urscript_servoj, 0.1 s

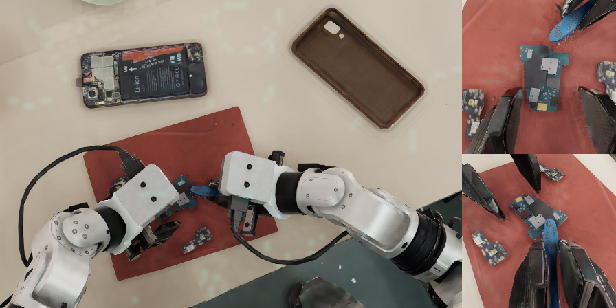R joints -28 -28 23 -27 20 58 23, 275 -6 30, 43 71 -56, 85 -53 -3, 11. L joints -56 60 -50 -10 -37 39 -41, 281 61 21, 12 -62 -78, -98 -22 3, 44. Camera 86 49 933, 24 -10 -97, -37 -93 0
servoj([-0.4862, -0.4942, 0.3988, -0.4780, 0.3511, 1.0094, 0.3950]) # right
rq_move(219) # right
servoj([-0.9831, 1.0460, -0.8788, -0.1662, -0.6391, 0.6879, -0.7073]) # left
rq_move(118) # left

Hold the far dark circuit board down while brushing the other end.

servoj([-0.4909, -0.5014, 0.3990, -0.4739, 0.3506, 0.9711, 0.4086]) # right
rq_move(255) # right
servoj([-0.9830, 1.0405, -0.8638, -0.1514, -0.6457, 0.6776, -0.6962]) # left
rq_move(114) # left
